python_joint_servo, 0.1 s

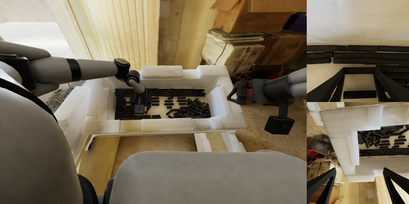R joints 46 77 108 -141 22 -66 -91, 325 -249 136, 56 3 -83, 1 100 5, 89. L joints -71 47 -76 -96 -23 -46 -71, 414 125 -47, -13 3 -99, -3 100 3, 53. Torso joints 320. Base. Camera 62 61 386, 70 0 -72, 1 -100 0
right.servo_j([0.804, 1.345, 1.882, -2.454, 0.380, -1.160, -1.580])
right.gripper.move(0.089)
left.servo_j([-1.234, 0.812, -1.327, -1.668, -0.403, -0.809, -1.232])
left.gripper.move(0.053)
torso.move(0.320)
base.move(0.000, 0.000, 0.000)

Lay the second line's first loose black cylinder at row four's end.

left.servo_j([-1.222, 0.808, -1.327, -1.656, -0.422, -0.818, -1.223])
left.gripper.move(0.060)
